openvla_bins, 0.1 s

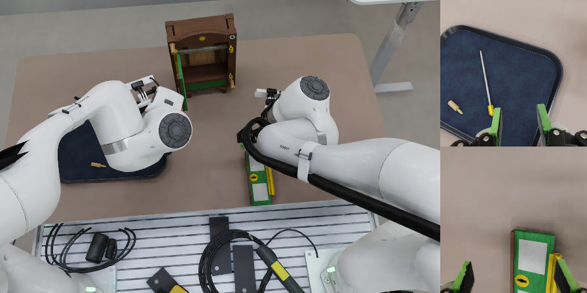R 101 0 1189, -29 37 88, 95 5 29, 85. L -205 -66 1112, -36 -11 93, 86 -42 28, 36. Camera 1156, -1 -43 -90

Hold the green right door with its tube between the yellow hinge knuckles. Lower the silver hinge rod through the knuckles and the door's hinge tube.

129 131 125 128 130 127 255 127 132 130 130 127 128 109
